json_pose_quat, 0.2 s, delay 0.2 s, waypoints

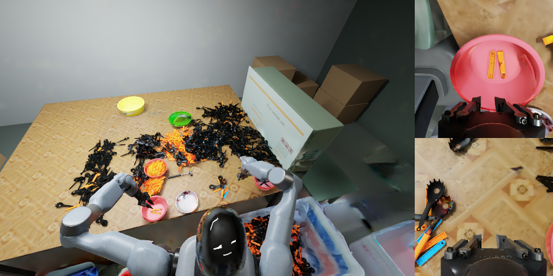R 634 -207 106, 19 3 -98, 33 -94 4, 24. L 361 412 126, -10 -47 -88, 100 -4 -9, 23. Camera -109 45 1310, 70 2 -71, 7 -100 3
{"right": {"position": [0.634, -0.207, 0.106], "rotation": [0.003, 0.981, 0.166, 0.096], "gripper": 0.024}, "left": {"position": [0.361, 0.412, 0.126], "rotation": [0.140, 0.692, 0.677, -0.207], "gripper": 0.023}}

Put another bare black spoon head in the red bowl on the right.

{"right": {"position": [0.630, -0.155, 0.099], "rotation": [0.006, 0.989, 0.109, 0.103]}, "left": {"rotation": [0.141, 0.693, 0.677, -0.206], "gripper": 0.024}}
